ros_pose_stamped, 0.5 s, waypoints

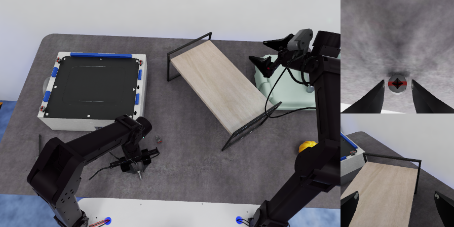R 507 -291 307, 62 70 -35, 74 -67 -3, 88. L 184 112 20, -34 -10 -93, 32 -95 -1, 30. Camera -6 6 861, 45 -1 -89, 0 -100 1
right_pose: {position: {x: 0.5068, y: -0.2914, z: 0.3068}, orientation: {x: -0.754, y: -0.326, z: -0.516, w: 0.241}}
right_gripper: {position: 0.0878}
left_pose: {position: {x: 0.1840, y: 0.1125, z: 0.0202}, orientation: {x: 0.970, y: 0.163, z: -0.181, w: 0.023}}
left_gripper: {position: 0.0303}

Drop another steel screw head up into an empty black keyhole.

right_pose: {position: {x: 0.5067, y: -0.2914, z: 0.3070}, orientation: {x: -0.754, y: -0.327, z: -0.517, w: 0.241}}
left_pose: {position: {x: 0.1900, y: 0.1110, z: 0.0440}, orientation: {x: 0.974, y: 0.130, z: -0.179, w: 0.039}}
left_gripper: {position: 0.0000}
